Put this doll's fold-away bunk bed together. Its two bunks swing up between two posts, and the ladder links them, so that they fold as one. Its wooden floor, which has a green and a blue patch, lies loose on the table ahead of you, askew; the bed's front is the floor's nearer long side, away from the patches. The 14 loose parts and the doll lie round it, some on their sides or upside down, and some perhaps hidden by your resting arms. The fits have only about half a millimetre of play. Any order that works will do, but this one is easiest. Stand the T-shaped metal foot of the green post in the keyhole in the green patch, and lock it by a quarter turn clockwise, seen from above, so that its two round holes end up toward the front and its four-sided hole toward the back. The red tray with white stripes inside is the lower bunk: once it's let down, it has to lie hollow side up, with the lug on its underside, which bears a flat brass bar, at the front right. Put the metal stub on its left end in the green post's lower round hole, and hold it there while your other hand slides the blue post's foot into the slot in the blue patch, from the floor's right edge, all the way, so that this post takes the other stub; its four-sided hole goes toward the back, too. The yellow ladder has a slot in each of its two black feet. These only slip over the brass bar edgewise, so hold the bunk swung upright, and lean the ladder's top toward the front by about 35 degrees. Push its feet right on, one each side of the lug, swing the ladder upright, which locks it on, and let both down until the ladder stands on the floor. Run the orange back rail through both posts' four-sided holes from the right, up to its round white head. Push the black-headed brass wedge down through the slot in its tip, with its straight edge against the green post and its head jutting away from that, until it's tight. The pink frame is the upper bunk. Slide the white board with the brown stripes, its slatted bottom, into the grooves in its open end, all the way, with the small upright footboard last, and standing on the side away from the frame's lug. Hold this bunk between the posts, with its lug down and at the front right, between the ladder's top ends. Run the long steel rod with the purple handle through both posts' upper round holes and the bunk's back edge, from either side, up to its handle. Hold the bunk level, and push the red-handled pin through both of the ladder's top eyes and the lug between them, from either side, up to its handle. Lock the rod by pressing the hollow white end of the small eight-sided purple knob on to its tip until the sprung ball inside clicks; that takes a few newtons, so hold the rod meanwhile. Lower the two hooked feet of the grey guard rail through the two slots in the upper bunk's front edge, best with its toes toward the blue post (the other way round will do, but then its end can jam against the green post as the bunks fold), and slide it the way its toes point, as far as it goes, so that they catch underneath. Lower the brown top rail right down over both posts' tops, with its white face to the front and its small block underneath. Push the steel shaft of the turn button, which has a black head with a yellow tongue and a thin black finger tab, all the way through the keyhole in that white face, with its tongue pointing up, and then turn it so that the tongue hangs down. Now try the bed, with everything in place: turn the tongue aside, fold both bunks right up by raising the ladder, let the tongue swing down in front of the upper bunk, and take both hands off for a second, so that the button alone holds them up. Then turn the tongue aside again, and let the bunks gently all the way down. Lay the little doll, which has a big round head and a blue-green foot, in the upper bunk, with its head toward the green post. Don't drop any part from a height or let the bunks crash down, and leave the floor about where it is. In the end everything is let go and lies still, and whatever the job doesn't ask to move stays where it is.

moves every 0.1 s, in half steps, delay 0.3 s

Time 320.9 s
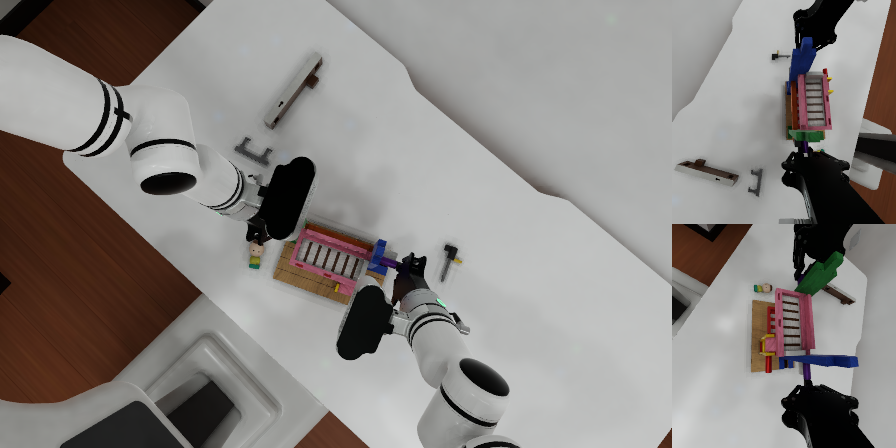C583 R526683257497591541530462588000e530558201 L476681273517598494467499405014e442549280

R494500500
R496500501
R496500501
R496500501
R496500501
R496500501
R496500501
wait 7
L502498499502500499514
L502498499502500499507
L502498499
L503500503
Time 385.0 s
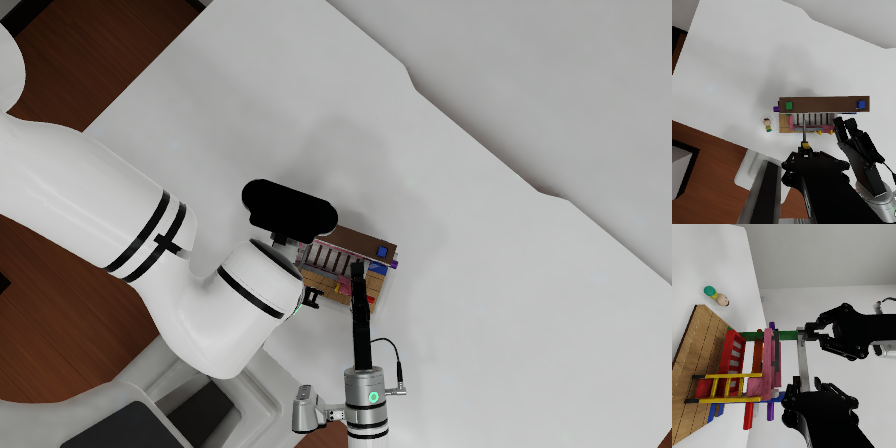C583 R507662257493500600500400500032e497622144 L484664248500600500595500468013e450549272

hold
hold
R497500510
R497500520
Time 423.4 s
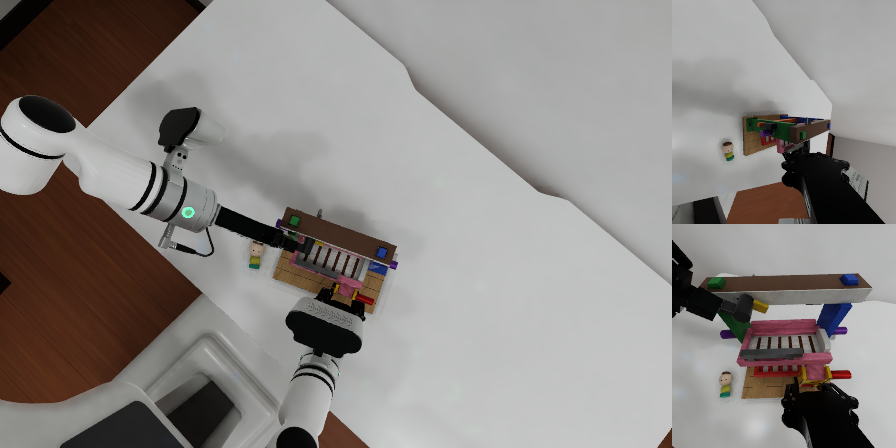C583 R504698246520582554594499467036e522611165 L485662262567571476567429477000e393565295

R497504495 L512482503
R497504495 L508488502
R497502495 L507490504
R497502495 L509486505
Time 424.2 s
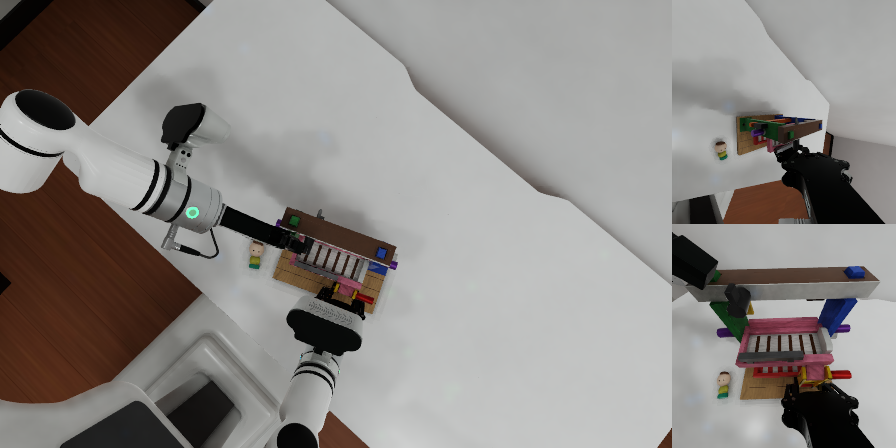C583 R504699246520582554594499467036e521612165 L488657261567570476567429477000e395561295

R497502497e508492508 L505494504
L501498502
L501498504
L501498504
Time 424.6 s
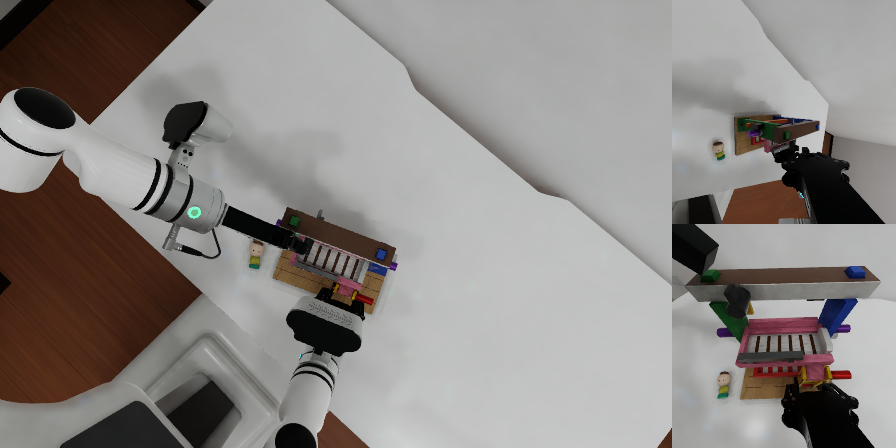C583 R504700246520582553594499466036e521611166 L489655261567570476567429477000e396560295

L501498504
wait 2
R499502498499500502514
R499502498499500502507
R500500500502500501505
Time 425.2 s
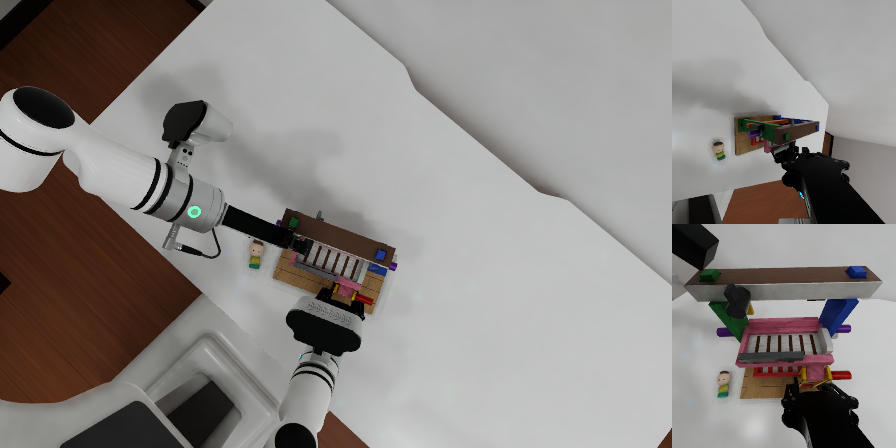C583 R504700246520582553594499467036e522611167 L489655261567571476567429477000e396559295

R506492510
R503496505
R503498503
R499486496500500500504 L484490504504502501514
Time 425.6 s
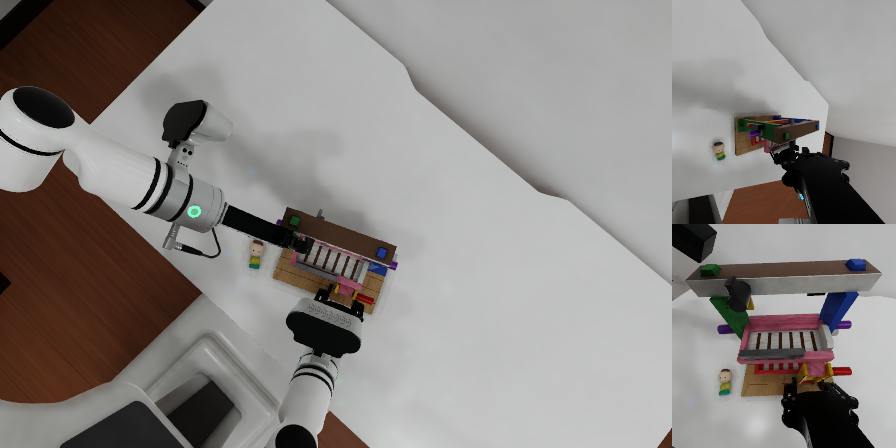C583 R503700245519583553594500467043e522611166 L489655262567571476567429477000e396559295

R497476489 L468480510508504500506
R499468481 L464500511518514503506
R504466476 L467526508526520505500
R521468462 L475532501528522505507
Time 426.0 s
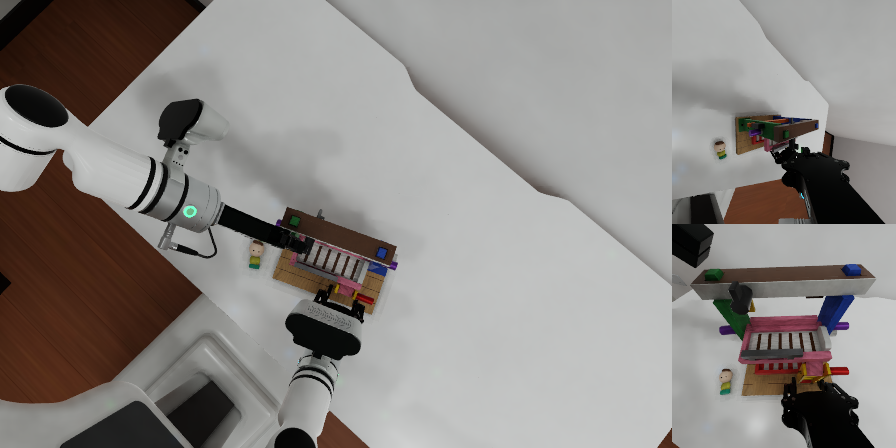C583 R503698244519583553594500467045e523610165 L487653262566571477567430476005e395558295

R538468452499498502500 L477534494525522507505
R537480462e541464470 L485524494517516505500
R547484473497498503500e546452477 L491520494514514504507
R554478477498494508500 L486526496517516505507
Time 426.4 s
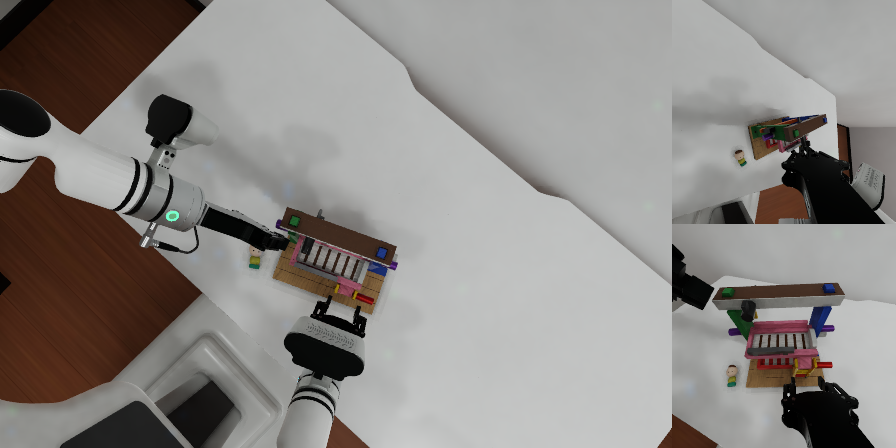C583 R504691239518583554595501468046e527607161 L481658264561577481564438455011e394556295

R572474478499498504500 L487526494517518505500
R569474473498496506500 L486526492515518506506
R565468476500494508500 L487528494517518507506
R569468473498496506500 L487526494517518505500
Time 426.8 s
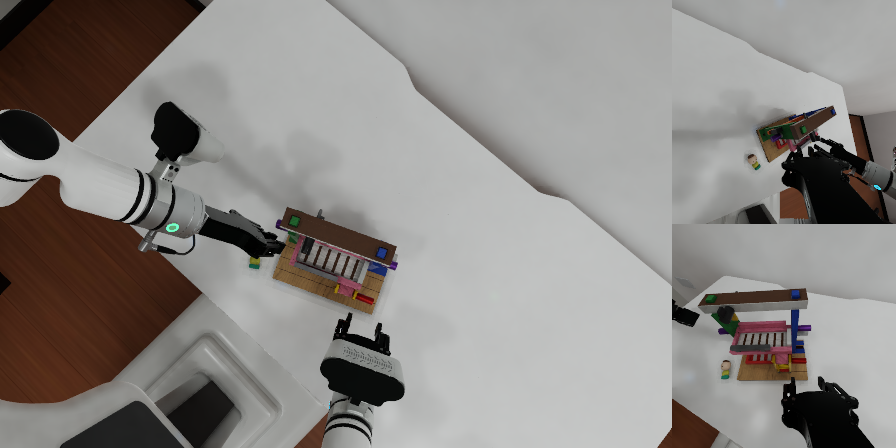C583 R513687232513584552595504470046e537596155 L478662263556581485560447441018e398557295

R567468475498496506500 L486526492515520506507
R569468473498496506500 L483528493516520509506
R567470475498496506500e518408501 L490524497517518507500
R565470476498496506500e512412509 L485530494517522507506
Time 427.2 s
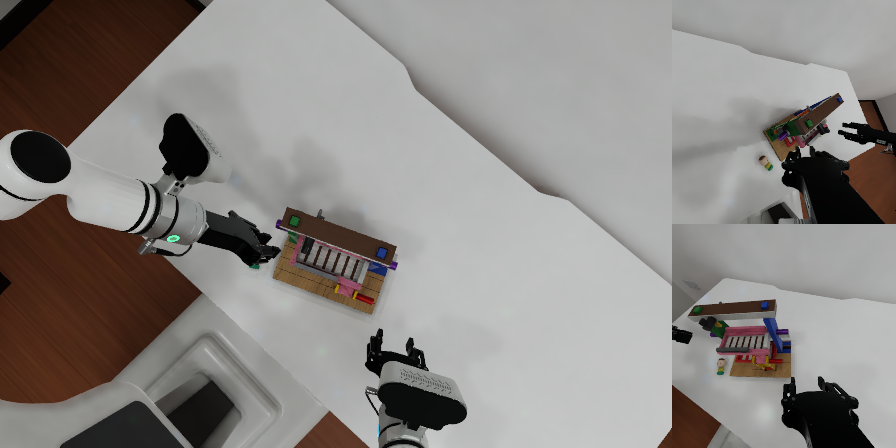C583 R525682227505585552596511474046e545580149 L475668263551585488554458427025e402558295

R563468480499492504500 L479538492520528510506
R554472486499496504500 L479540494522530512510e563506490
R544476489499498504500 L483538493522530512507e568504487
R521486498 L487536494520532510509
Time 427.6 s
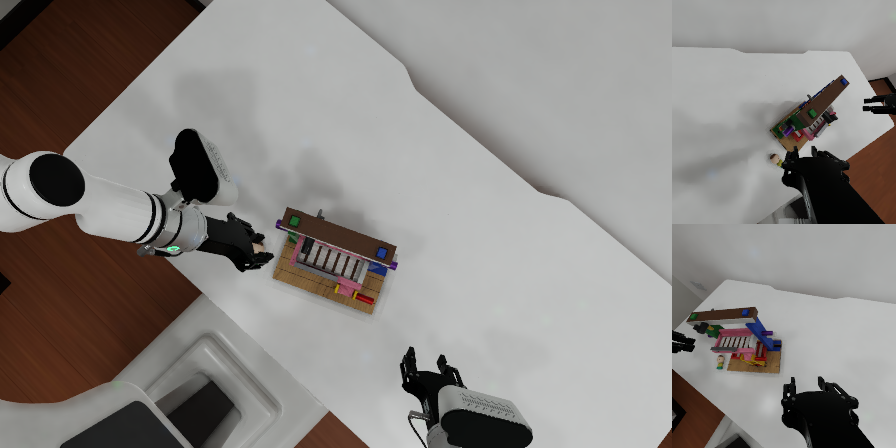C583 R536676221498586550596516477046e548563148 L471674263544589493545471415033e409560295

R512494503 L484538491520532512506
L481540493519530513509
L482538491517532513507
L481540493517532513510
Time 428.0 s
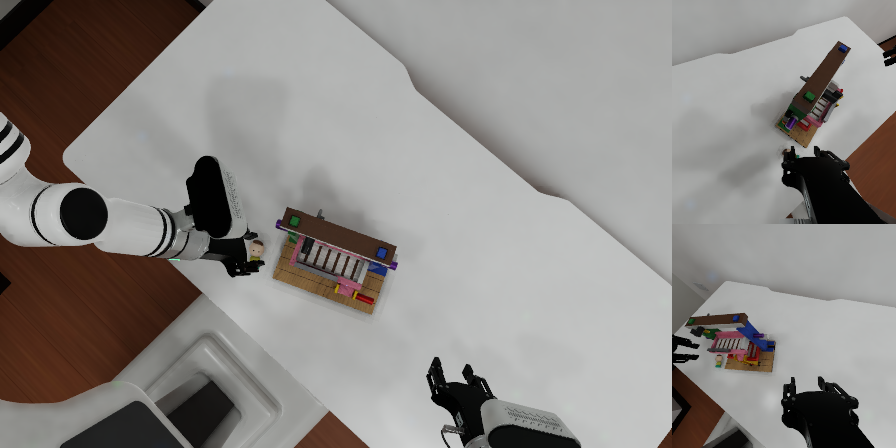C583 R543673219495587550596518478046e548554150 L467682263535594499527488404044e421561292

L481542495515532514507
L488542492511526511508
L494538492506518508505e541520470
L494532492505514505500e534518474
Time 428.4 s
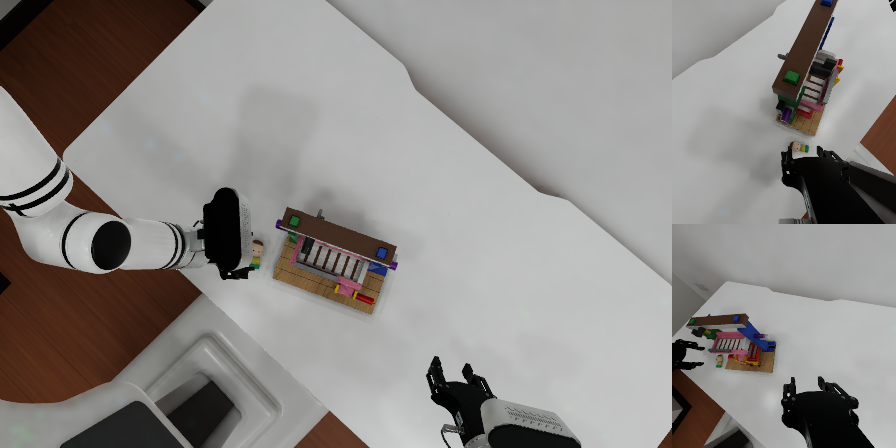C583 R543673219495587550596518478046e548554150 L462690262526596505506503400056e432565287

L499524496505512505500
L499516496501508502500
L501512496
L499516498
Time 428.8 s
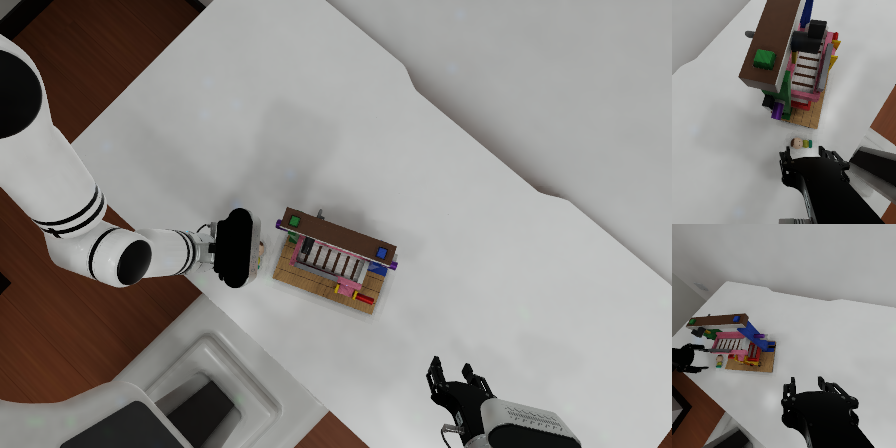C583 R543673219495587550596518478046e548554150 L461697262521598507493509401062e440568282

L499518498
L499518496
L497516495
L497512495
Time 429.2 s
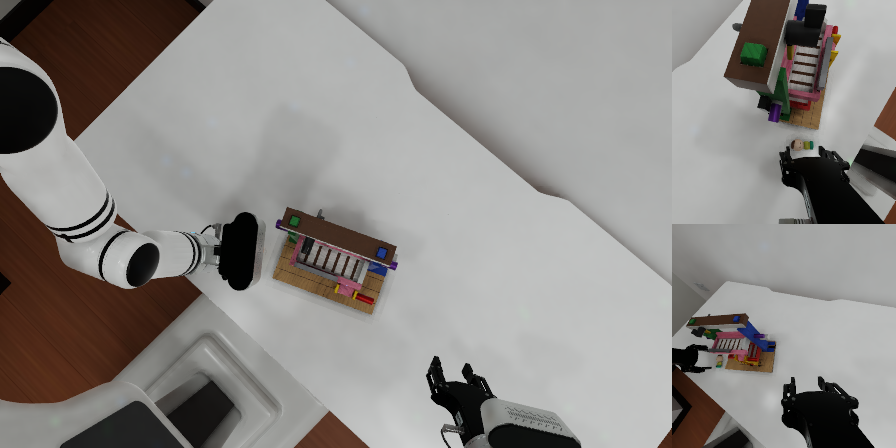C583 R543673219495587550596518478046e548554150 L462699262521597507491509401062e441570281

L497508497
L497504497
L495502496
L495502496
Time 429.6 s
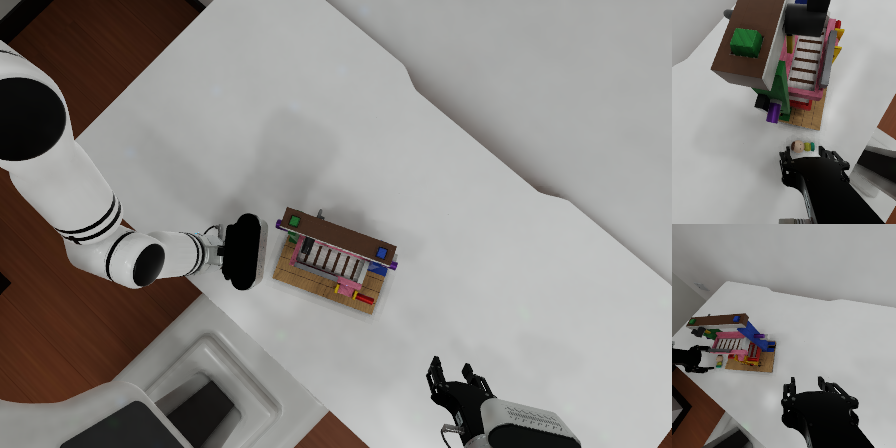C583 R543673219495587550596518478046e548554150 L462701262521597507491509401062e441572280

L497502497
hold
hold
hold
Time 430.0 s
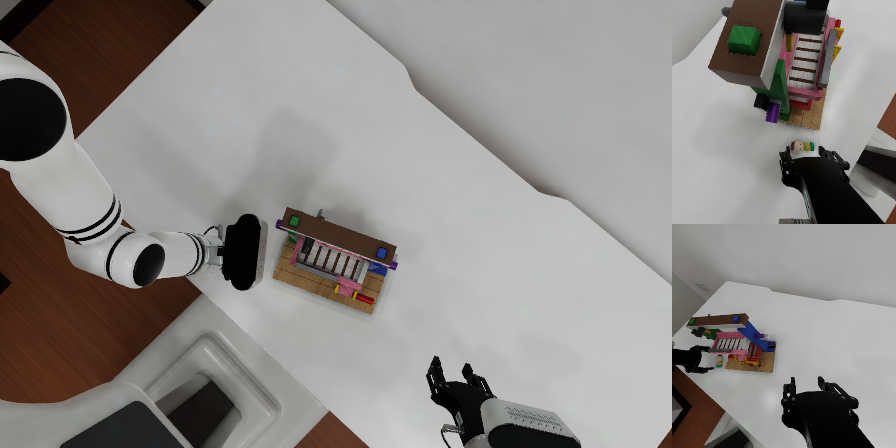C583 R543673219495587550596518478046e548554150 L462702262521598507491509401062e441572280

hold
L502514501501502502500
L504524501
L504518499500504500500
L502514499
L502514501
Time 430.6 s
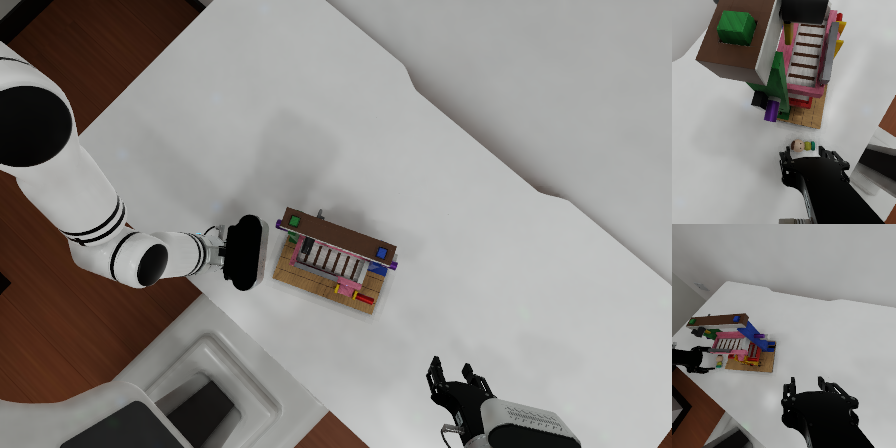C583 R543673219495587550596518478046e548554150 L462704262520598507490510401062e442573279

L504514499
L502510501
L502510499
L502512501
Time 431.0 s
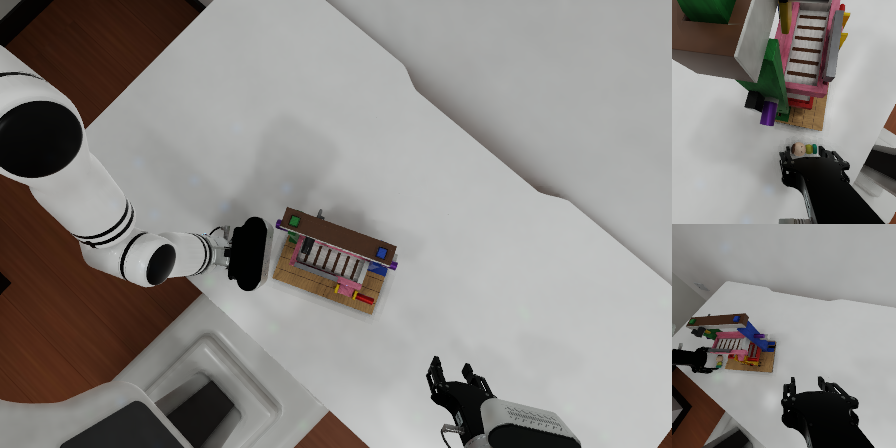C583 R543673219495587550596518478046e548554150 L462707262520598507489510401062e442576278

L500510500
L500506500
L501504498500500500495
L501500498500500500495
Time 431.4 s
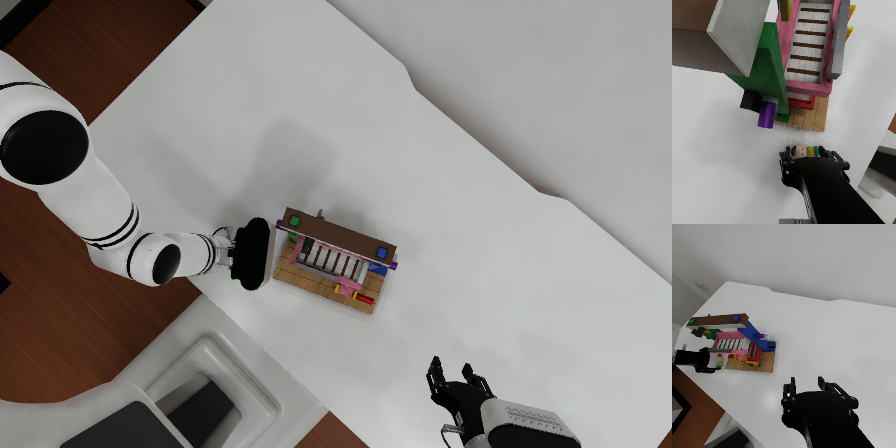C583 R543673219495587550596518478046e548554150 L463709262520598507489509401062e442578277

L500500500500500500460
L499500502500500500460
L499498502500498500460
L499498502500498500460
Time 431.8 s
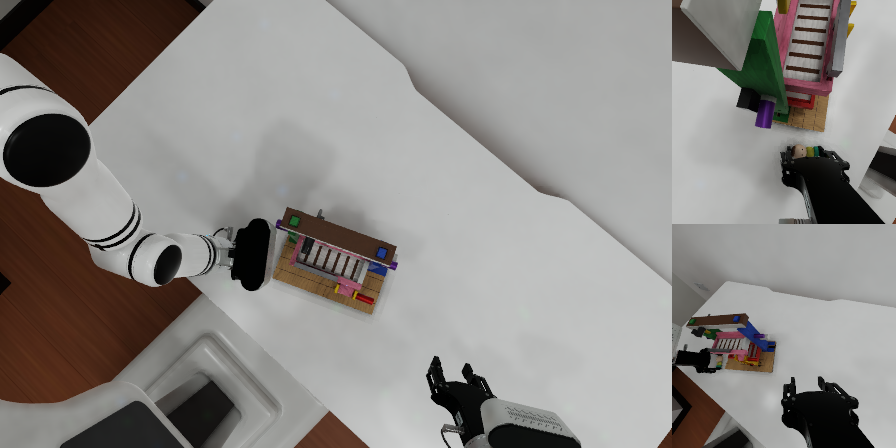C583 R543673219495587550596518478046e548554150 L463710262520598507488509401055e442578277

L500500500500500500460
L502500501
hold
hold
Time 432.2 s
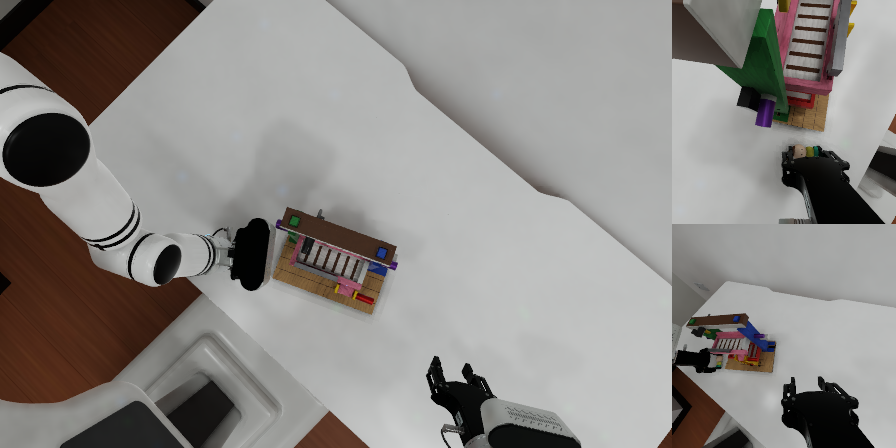C583 R543673219495587550596518478046e548554150 L463709262520598507489509401052e443577277

hold
L498474499497496503490
L499450498494492509490
L508428494496480505490
L514420485498472501490
L516434473499468496490
L519448474505466491490
L514462471503466490490e509496490
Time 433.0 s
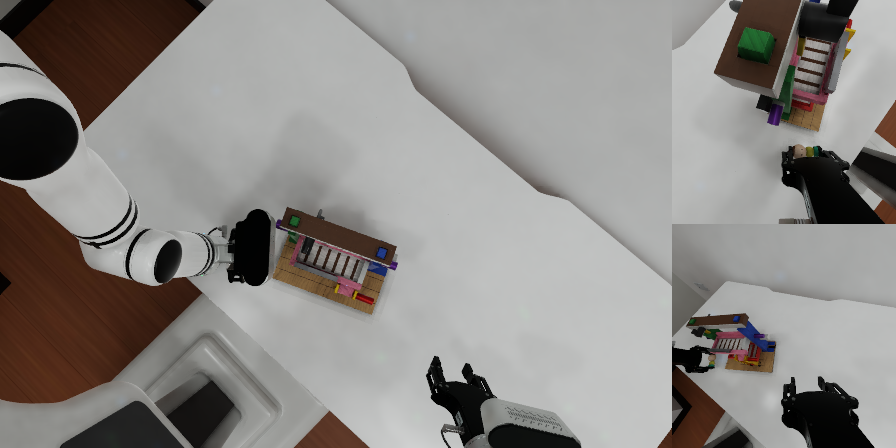C583 R543673219495587550596518478046e548554150 L462699260515599505500505400052e446568277

L516466471503466488490
L522468471503468488490
L522470473500466492490
L526470480498466491490
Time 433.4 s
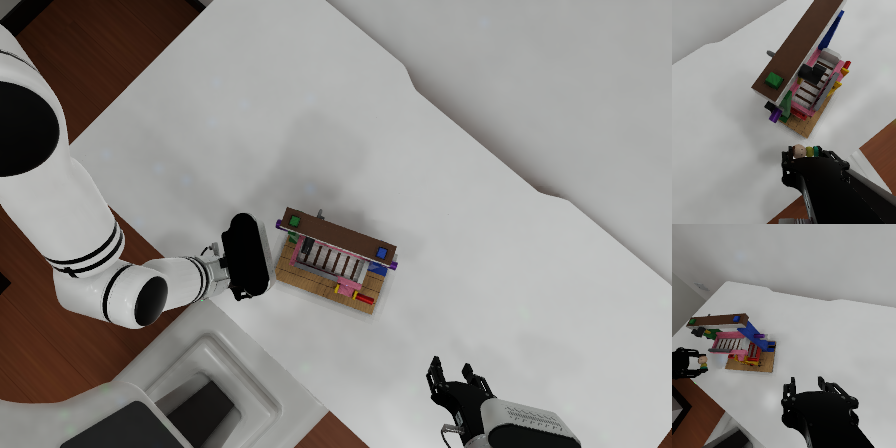C583 R543673219495587550596518478046e548554150 L466689255519597511528505404052e448563275

L529468485498466491490
L532468490498466493490
L537468493497464495490
L541468501497464495490
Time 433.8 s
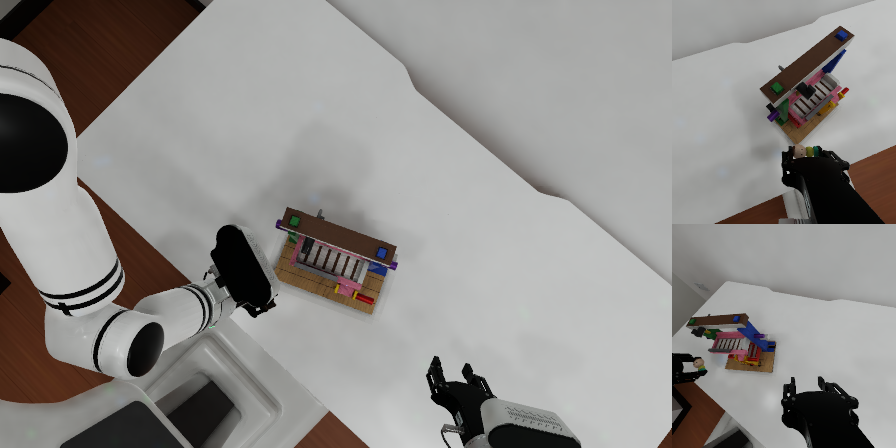C583 R543673219495587550596518478046e548554150 L471682250523596516552502415052e450564273

L544468506497464495490
L545468510499462498490
L547468511498462499490
L545470508498462499490
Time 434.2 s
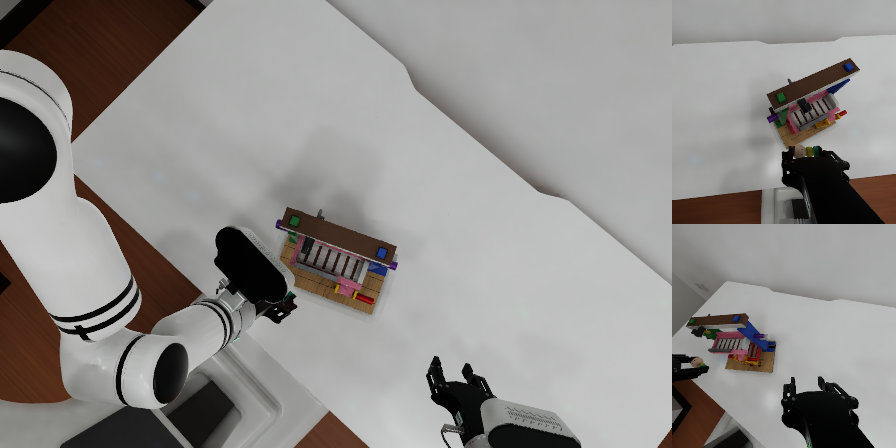C583 R543673219495587550596518478046e548554150 L478676248521596519573498432052e452561270

L543472510498462499490
L539478509499464504490
L535482508500464508490
L531490506501464513490
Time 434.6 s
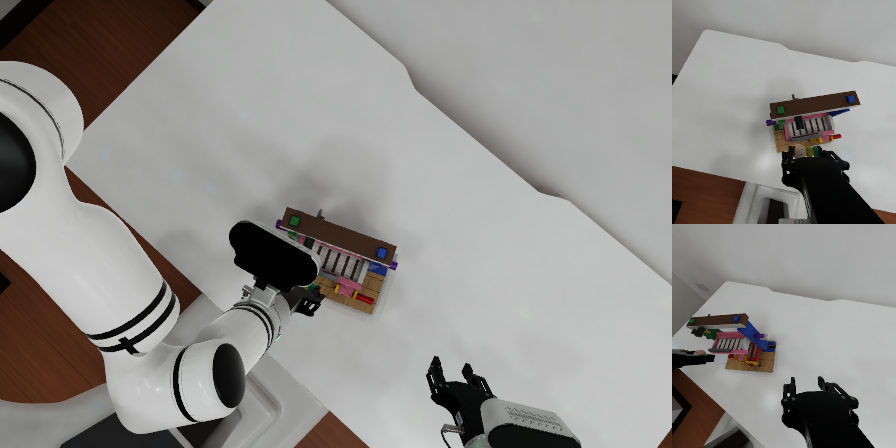C583 R543673219495587550596518478046e548554150 L487670250515596523590496456052e455557267

L529498508502464517490
L521510514501476513490
L512520516500488506490
L504516509499494502490
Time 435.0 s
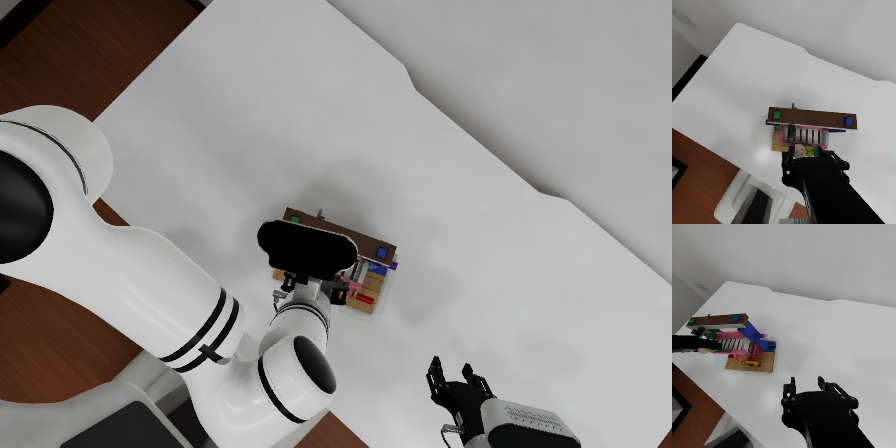C583 R543673219495587550596518478046e548554150 L494667253502597525598503481052e458559262

L502516509499496502490
L503516511
L503516511499496502490
L501512504
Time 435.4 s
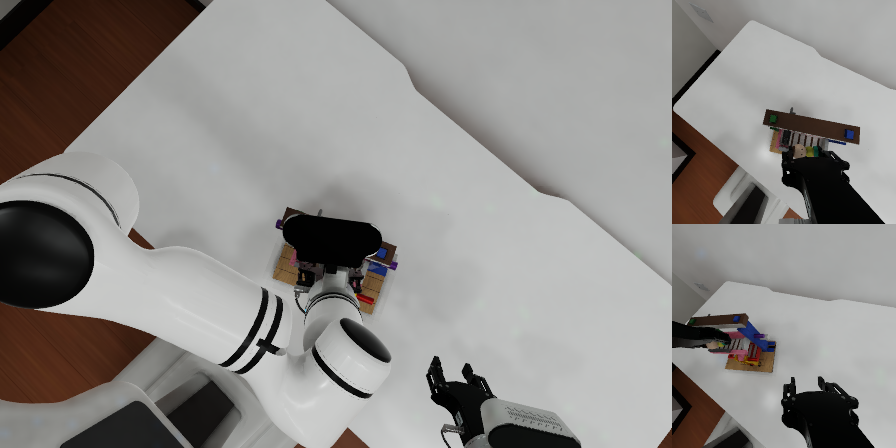C583 R543673219495587550596518478046e548554150 L497669255496597525599507489052e460563257

L499512502
L499514502
L501514504
L501514504
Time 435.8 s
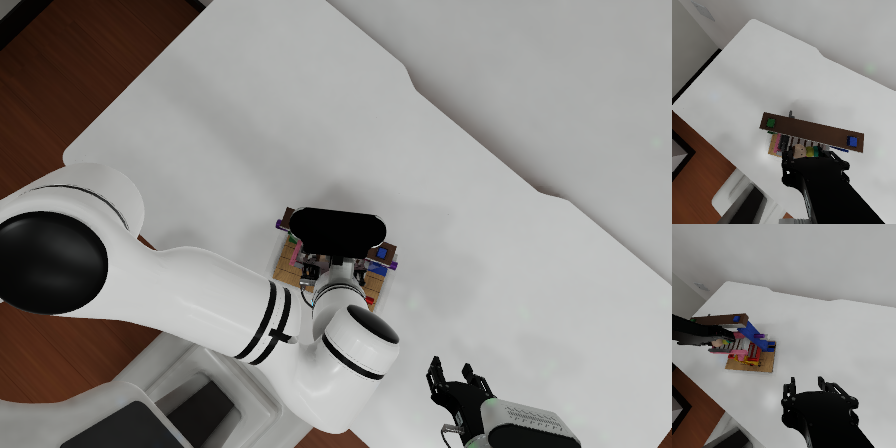C583 R543673219495587550596518478046e548554150 L498671257494597525599508491052e461566256

L501512504
L499508502
L500504500
hold
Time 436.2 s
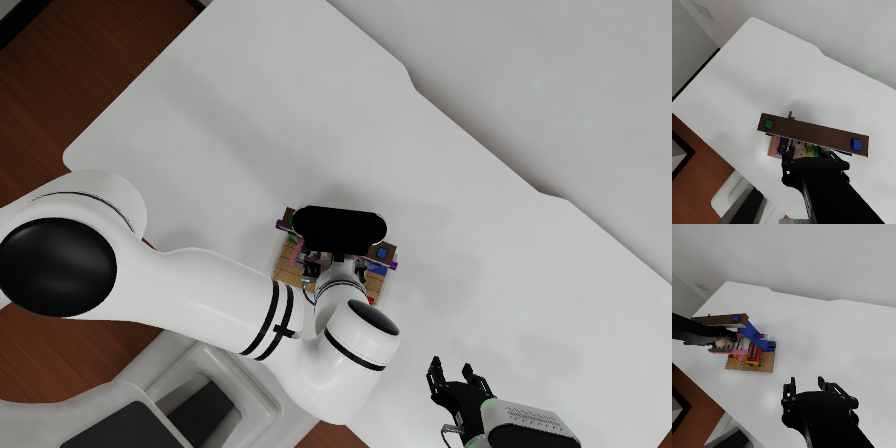C583 R543673219495587550596518478046e548554150 L498674258494597525599508491052e461568255

hold
hold
L498502499
L498504499
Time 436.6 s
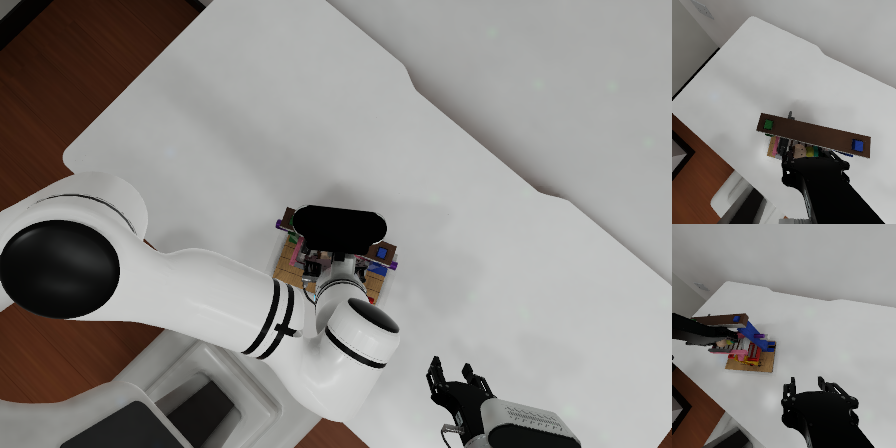C583 R543673219495587550596518478046e548554150 L498674258494597525599508491052e461568255

L500508500
L500510500
L498510499
L498510499
L500510500
L500508500
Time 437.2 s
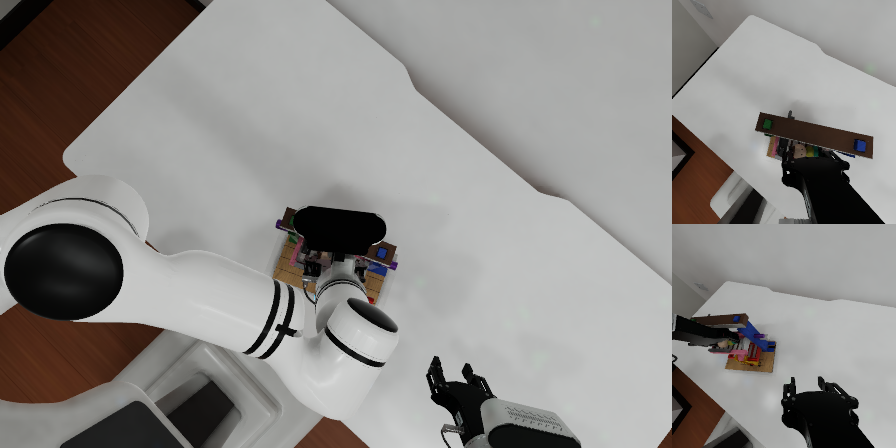C583 R543673219495587550596518478046e548554150 L498676258494597525599508491052e461569255

L500506500
hold
hold
hold
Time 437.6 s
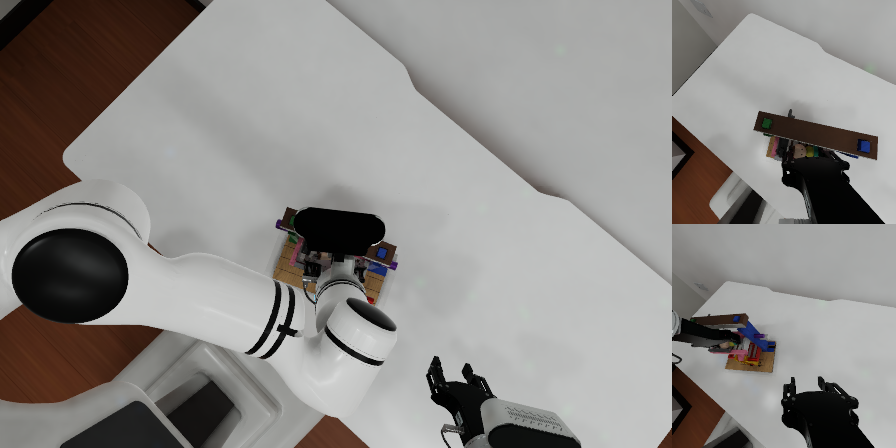C583 R543673219495587550596518478046e548554150 L498677258494597525599508491052e461571254

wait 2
L498500501502500501514
L500500500502500501508
L501500498500500500506
hold
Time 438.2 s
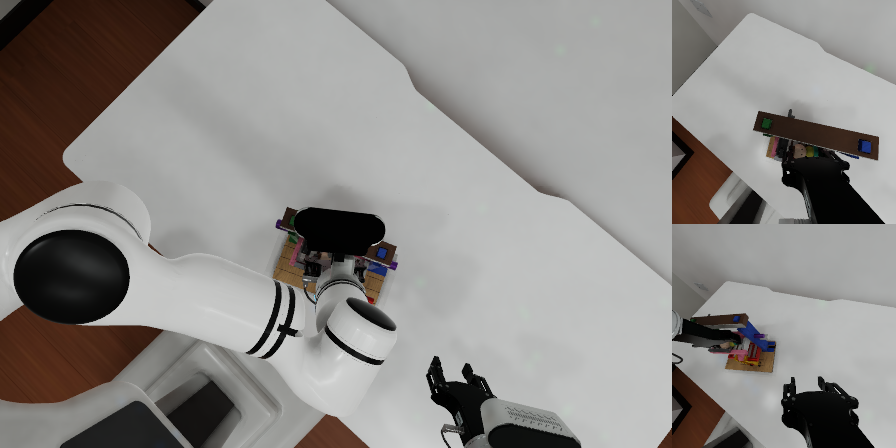C583 R543673219495587550596518478046e548554150 L498678258494597525599508491052e461571254

hold
hold
L500494500
L501490498
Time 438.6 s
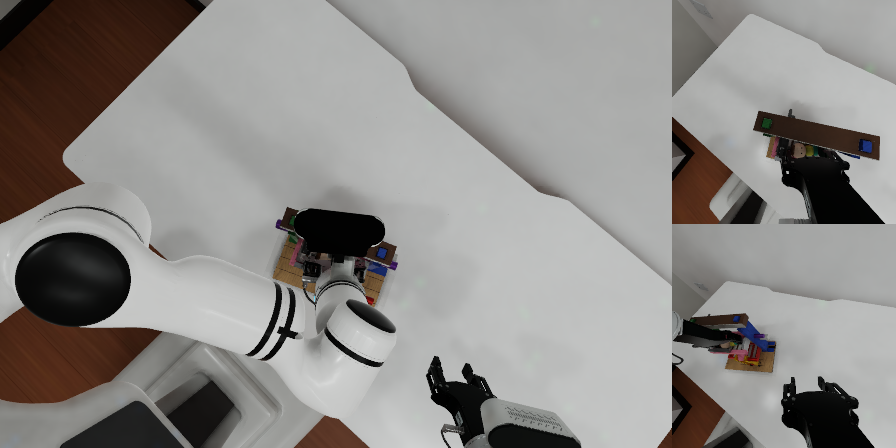C583 R543673219495587550596518478046e548554150 L498678258494597525599509491059e461571254

L502476494
L503464490
L506448487
L507438483
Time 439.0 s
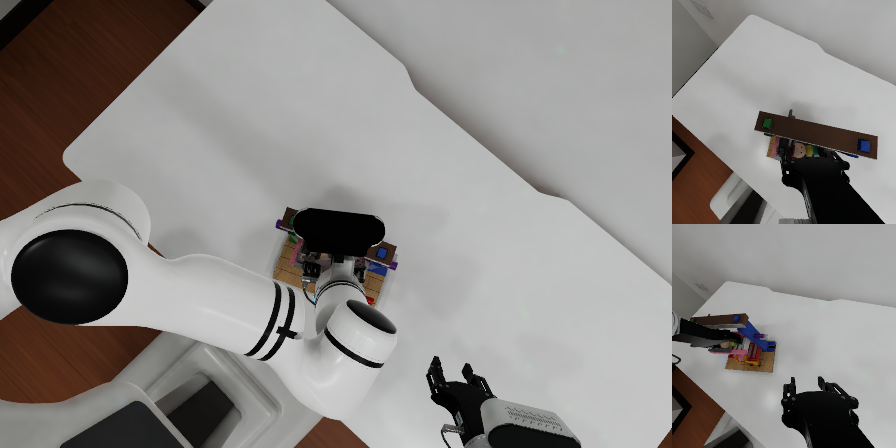C583 R543673219495587550596518478046e548554150 L498676258494597525599509491059e461569254

L508430479
L506426477
L488440497497502495500
L472454519492502490500
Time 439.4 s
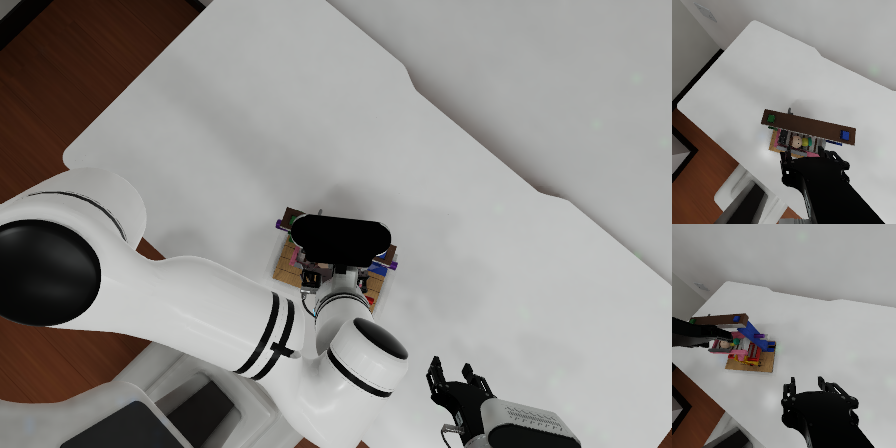C583 R543673219495587550596518478046e548554150 L499666254494597525599509491059e461563255

L456468540487500486500
L448478546486498484500
L457486538489498487500
L454490539487498486500
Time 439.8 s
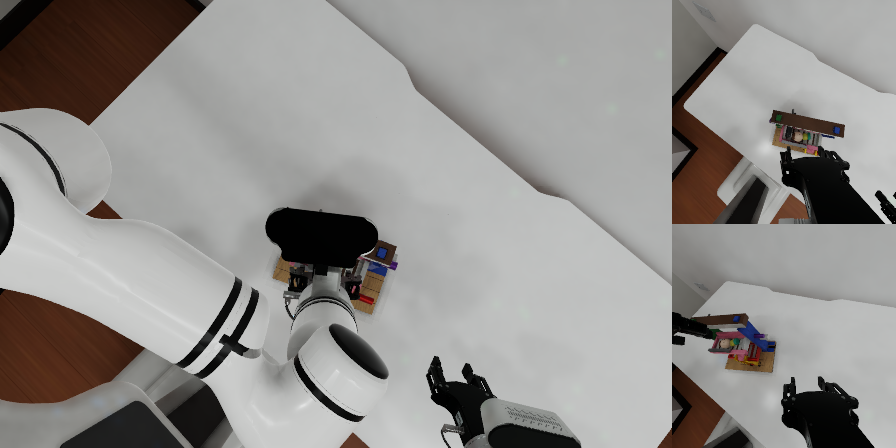C583 R543673219495587550596518478046e548554150 L495655254498598521599504490059e456553263

L448494540484500483500
L450496540489498487500
L455498535489496487500
L458498532489498487500
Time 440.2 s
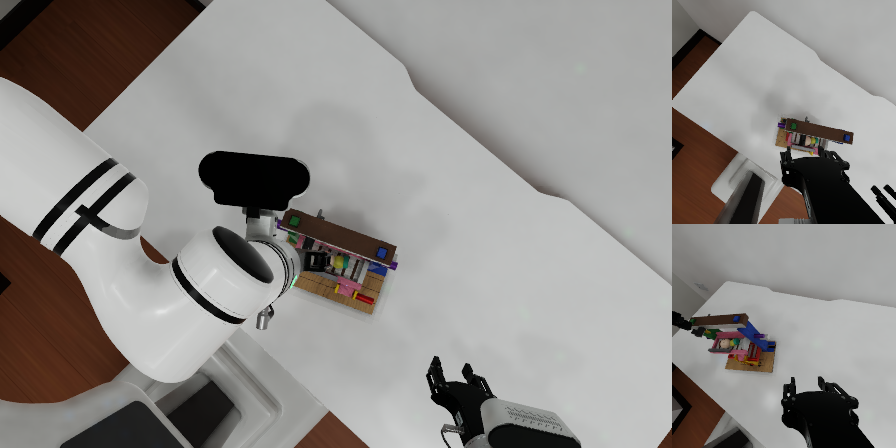C583 R543673219495587550596518478046e548554150 L485652260509599511599492489059e441548280

L458500532491498489500
L471500521492498492500
L478500519493496494500
L481498516495498495500
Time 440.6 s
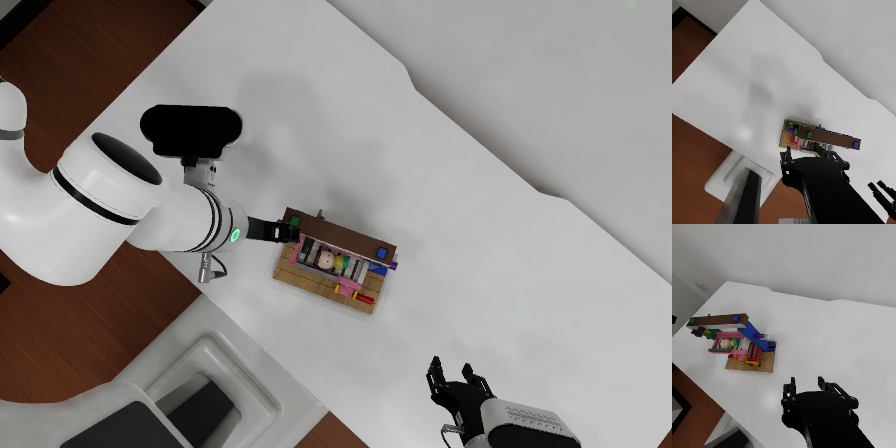C583 R543673219495587550596518478046e548554150 L476652267518598503598482491059e423546290

L482500514495498495500
L487500511495500495500e463508507
L487500509
L490502506
